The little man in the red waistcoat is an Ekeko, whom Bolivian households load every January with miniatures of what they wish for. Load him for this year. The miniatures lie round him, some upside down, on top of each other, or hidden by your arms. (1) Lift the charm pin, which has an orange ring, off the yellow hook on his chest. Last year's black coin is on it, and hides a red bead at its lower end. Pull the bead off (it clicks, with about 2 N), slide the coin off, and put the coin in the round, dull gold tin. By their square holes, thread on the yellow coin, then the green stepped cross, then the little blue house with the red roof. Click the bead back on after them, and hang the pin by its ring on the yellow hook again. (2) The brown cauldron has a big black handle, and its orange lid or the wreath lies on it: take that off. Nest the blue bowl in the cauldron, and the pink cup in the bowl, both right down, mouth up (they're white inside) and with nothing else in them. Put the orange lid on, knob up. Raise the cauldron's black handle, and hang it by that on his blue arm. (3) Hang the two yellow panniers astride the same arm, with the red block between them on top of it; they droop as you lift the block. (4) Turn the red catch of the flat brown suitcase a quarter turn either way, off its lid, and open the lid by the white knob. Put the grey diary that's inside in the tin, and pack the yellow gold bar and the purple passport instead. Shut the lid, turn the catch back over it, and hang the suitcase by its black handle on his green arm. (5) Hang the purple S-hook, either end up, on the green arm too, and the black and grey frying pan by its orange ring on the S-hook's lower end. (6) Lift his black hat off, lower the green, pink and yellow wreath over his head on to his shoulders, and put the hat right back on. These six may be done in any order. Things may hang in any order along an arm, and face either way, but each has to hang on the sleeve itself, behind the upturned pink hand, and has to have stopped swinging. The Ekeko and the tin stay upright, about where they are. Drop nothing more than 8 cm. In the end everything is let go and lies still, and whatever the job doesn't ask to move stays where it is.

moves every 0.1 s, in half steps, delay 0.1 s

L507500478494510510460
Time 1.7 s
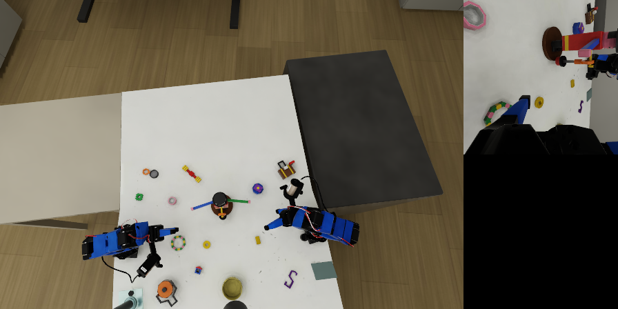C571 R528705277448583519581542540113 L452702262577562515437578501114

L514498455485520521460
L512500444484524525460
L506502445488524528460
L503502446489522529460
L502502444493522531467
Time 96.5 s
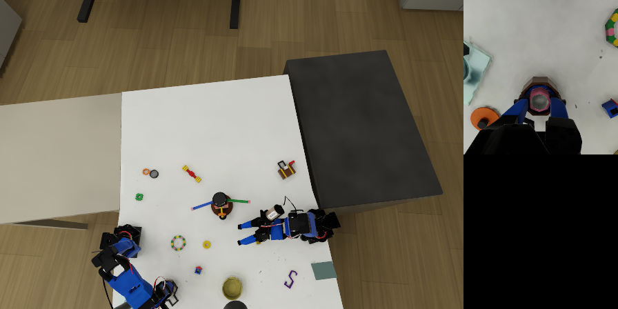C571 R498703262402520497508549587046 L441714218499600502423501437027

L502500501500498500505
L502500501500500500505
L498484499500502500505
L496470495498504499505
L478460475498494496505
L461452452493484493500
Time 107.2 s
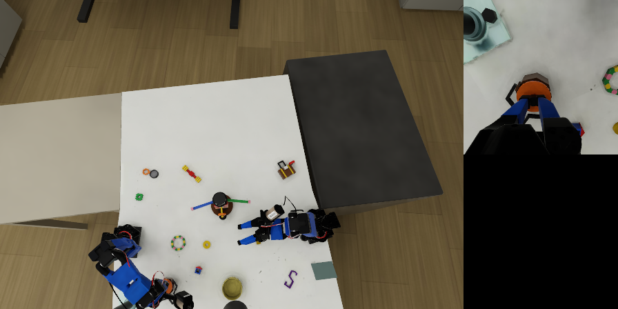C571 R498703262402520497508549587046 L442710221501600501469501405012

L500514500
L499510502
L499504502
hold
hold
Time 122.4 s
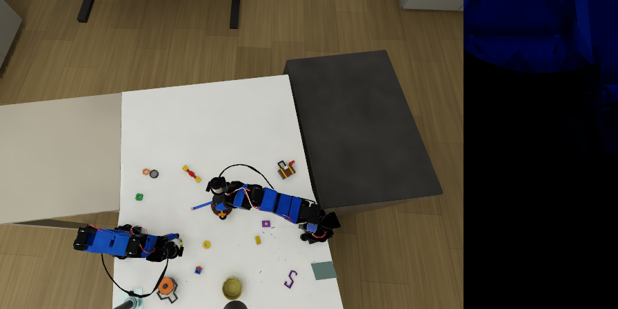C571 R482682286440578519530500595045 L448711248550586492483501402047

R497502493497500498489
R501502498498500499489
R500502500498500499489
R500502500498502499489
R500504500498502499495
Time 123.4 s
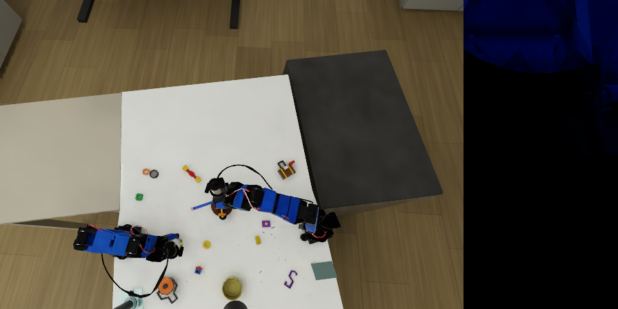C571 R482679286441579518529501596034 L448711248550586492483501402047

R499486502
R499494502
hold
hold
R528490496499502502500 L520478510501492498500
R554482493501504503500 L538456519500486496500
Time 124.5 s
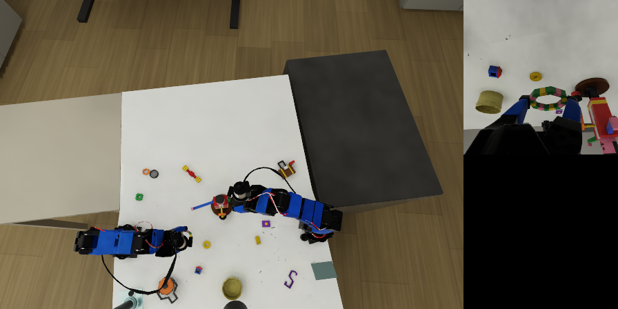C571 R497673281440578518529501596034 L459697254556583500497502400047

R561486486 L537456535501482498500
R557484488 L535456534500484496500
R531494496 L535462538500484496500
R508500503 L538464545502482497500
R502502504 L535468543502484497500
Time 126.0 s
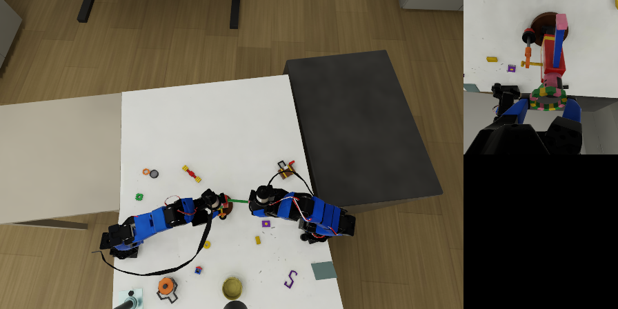C571 R509670278441579518530501595034 L484681278562576521528503404047

L508506514501496503500
L509506515
L509506515500496500500
L506504513
L502504508
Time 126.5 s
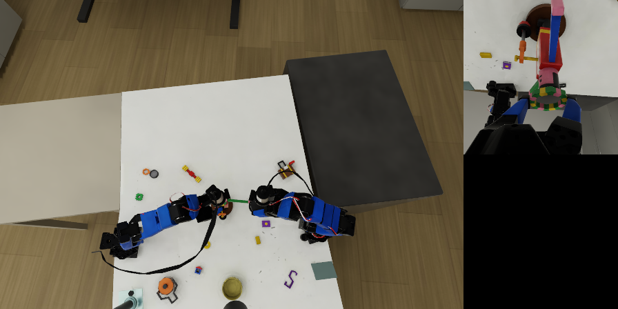C571 R509670278441579518530501595034 L487681280562576522530503405047

L499506506
L499506506
L500504504
L500506504
L497506505
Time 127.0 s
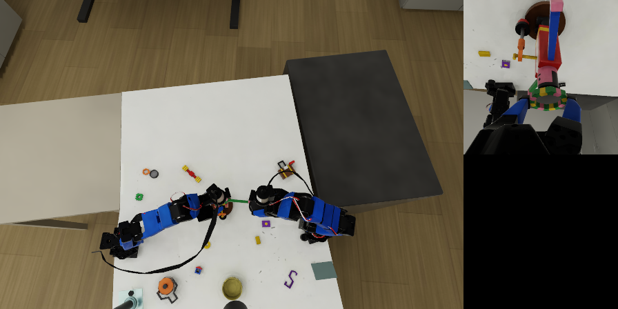C571 R509670278441579518530501595034 L487681281562576522530503405047

L498502503
hold
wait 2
L500506500498498499500
L502508501
L500520500498498503500
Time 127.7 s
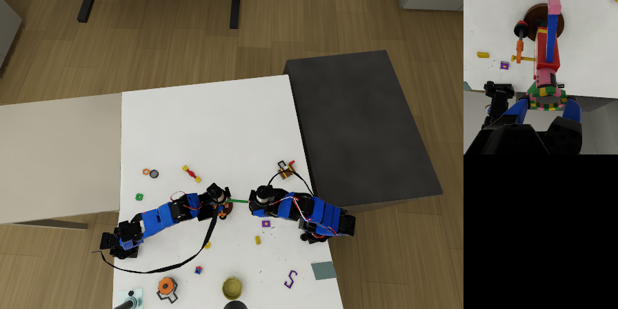C571 R509670278441579518530501595034 L487682281561576522531503405047

L500524500497498505500
L499518502499500506500
L500516500499500506500
L500518500496498507500
L500518500497498505500
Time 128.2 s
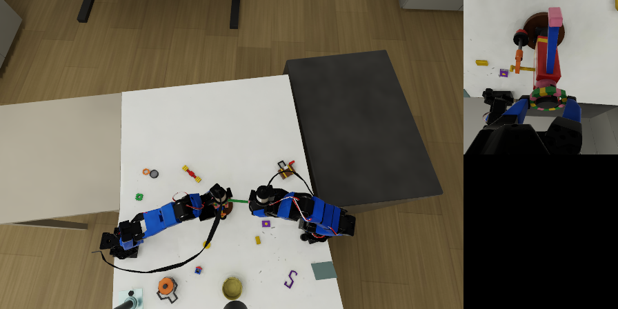C571 R509670278441579518530501595034 L487687281557579521531503405047

L500516500498500503500
L498516499497500505500
L500518500499500506500
L500514500497500505500
L500506500
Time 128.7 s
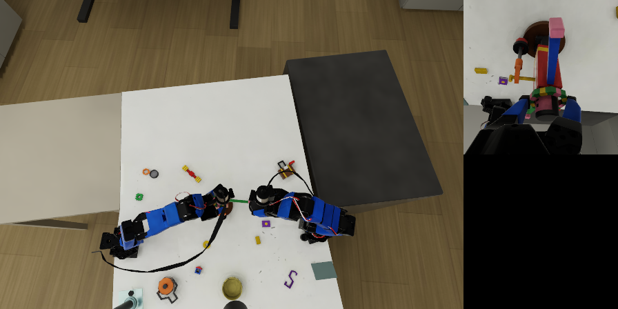C571 R509670278441579518530501595034 L487690281554582520531503405047

L500504500
L500506500
L500504500
L500504500
L500504500
L500504500
hold
L500502500500500500514
L501504498499500502508
hold
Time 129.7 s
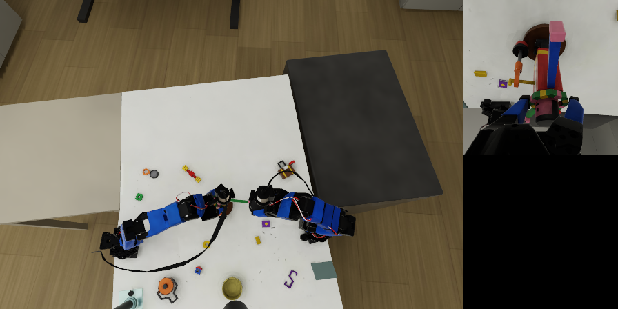C571 R509670278441579518530501595034 L486692281552583519531503405053

L500494500
L502492501
hold
L501478494500502496500
L502460489501504494500
L503442483506506483500
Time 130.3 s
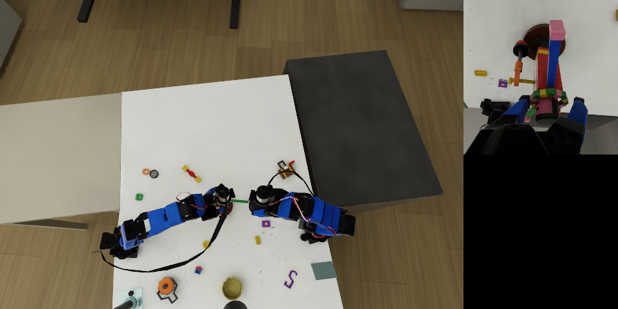C571 R509670278441579518530501595034 L486689281553583519531503405055

L505430480509508470500
L504456482505506480500
L509486459501514494500
L515496434501524498500
L515494430502526497500
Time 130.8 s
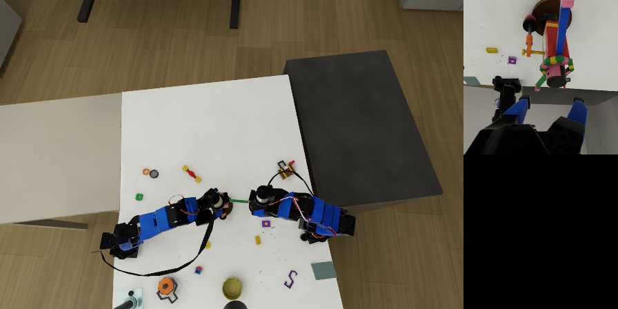C571 R509670278441579518530501595034 L488678273566573517522503402055

R471504505500500504500 L510494431499524497500
R442508511500498507500 L509498425500526500500
R431512513500498507500 L508500423500528500500
R431508513502498508500 L504502425500528500500
R434510511 L499502429500526500500
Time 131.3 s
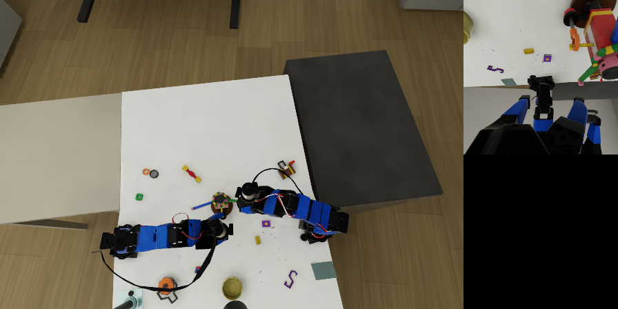C571 R497673282439577519530501595034 L490677256569572502501502400055

R443510509500500504500 L497502437500522500500
R455506508500500507500 L498498450500518500500
R467508503499500502500 L498506458501514503500
R474510500 L498512466501512506500
R478510498498498499500 L497514470502512508500
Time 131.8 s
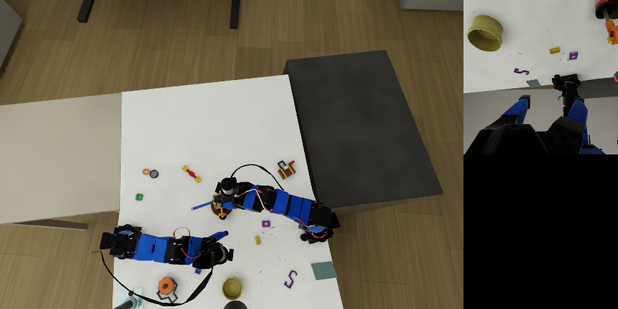C571 R488676285439577519531501595034 L490678245569572493488502401055

R483506497 L499510476501510506500
R486504496498498499500 L498508477501508503500
R486506496 L497508479501508503500
R486506496498498499500 L497508479501508506500
R486504496498498499500 L498508477501508506500
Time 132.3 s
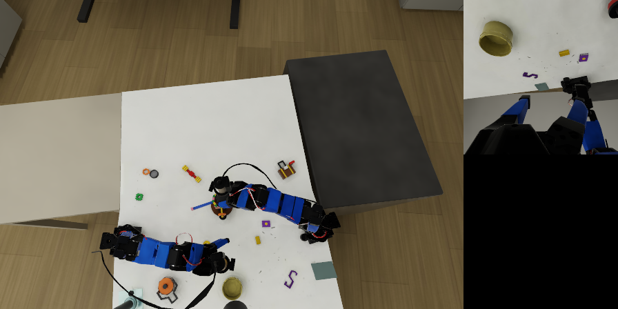C571 R484678286440578518531501595034 L490680241566574490482502402055

R487504494 L498508480501508506500
R490500494 L497504486501506503500
R493500493 L498502492
R495500492 L498500492
R497500493 L498500492
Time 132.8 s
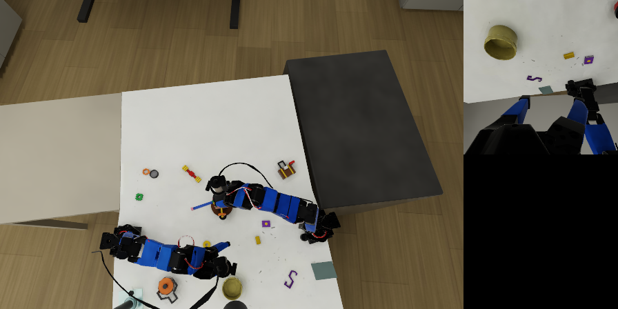C571 R483679286441579518531501595034 L490681239564576489480502402055

R497500493 L497502493
R495500492 L498502496
R498500496
hold
hold
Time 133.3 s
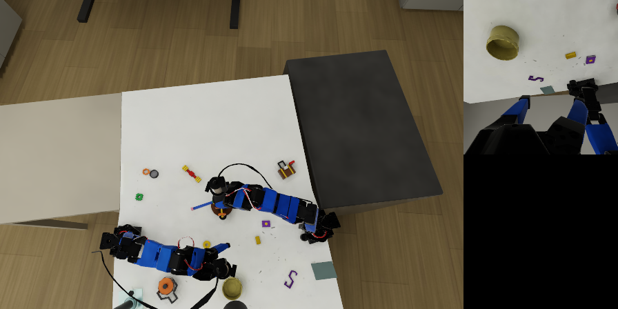C571 R482679285441578518530502595034 L490681238564576488479502402055

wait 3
R501508498
R501514498
R500514500
R500508500
R498510499
R500512500
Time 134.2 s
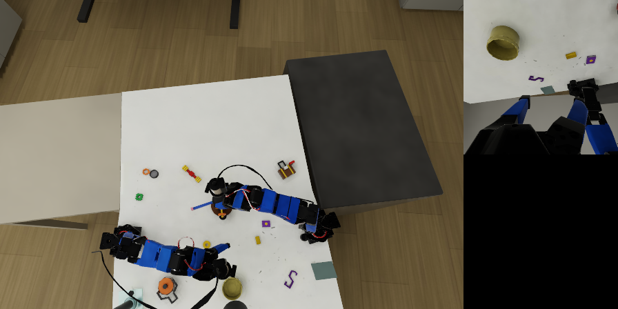C571 R482682285441579517530502595034 L490681238564576488479502402055

R501504498
hold
hold
hold
R500500500500500500514 L486482519499494497495
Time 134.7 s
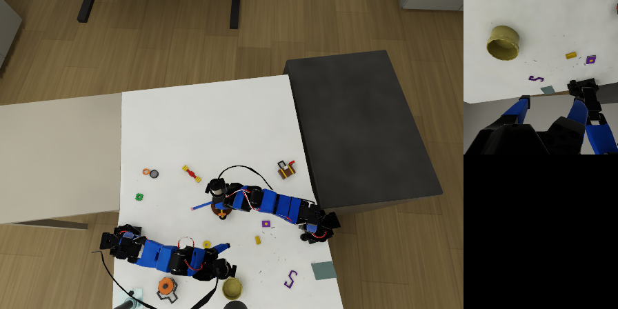C571 R482682285441578518530502595034 L490681238564576488479502402055

R500502500500500500509 L471464539499488494495
R500502500500500500505 L468456548499484494489
R501498506 L470458552499482494489
R501492510500504500500 L471454550500482493489
R504494512 L473456547501482491489
